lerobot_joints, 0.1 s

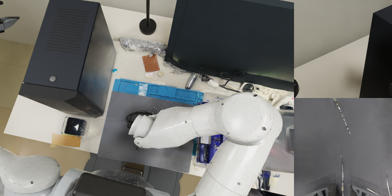R joints -158 77 134 -128 125 36 -31, 207 -36 23, 0 1 -100, 97 -25 0, 12. L joints 62 -14 -102 -73 -20 46 -81, 456 498 370, 71 -41 -57, -51 -86 -1, 80. Camera 160 -43 910, 23 6 -97, 24 -97 0
{"right_j1.pos": -158.2, "right_j2.pos": 77.5, "right_j3.pos": 134.3, "right_j4.pos": -128.2, "right_j5.pos": 125.5, "right_j6.pos": 35.8, "right_j7.pos": -30.8, "right_grip.pos": 15, "left_j1.pos": 62.0, "left_j2.pos": -13.7, "left_j3.pos": -102.4, "left_j4.pos": -73.5, "left_j5.pos": -19.9, "left_j6.pos": 46.2, "left_j7.pos": -81.1, "left_grip.pos": 100}

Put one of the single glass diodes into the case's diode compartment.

{"right_j1.pos": -159.6, "right_j2.pos": 78.1, "right_j3.pos": 133.5, "right_j4.pos": -127.4, "right_j5.pos": 124.4, "right_j6.pos": 35.2, "right_j7.pos": -30.9, "right_grip.pos": 14, "left_j1.pos": 62.0, "left_j2.pos": -13.7, "left_j3.pos": -102.4, "left_j4.pos": -73.5, "left_j5.pos": -19.9, "left_j6.pos": 46.2, "left_j7.pos": -81.1, "left_grip.pos": 100}
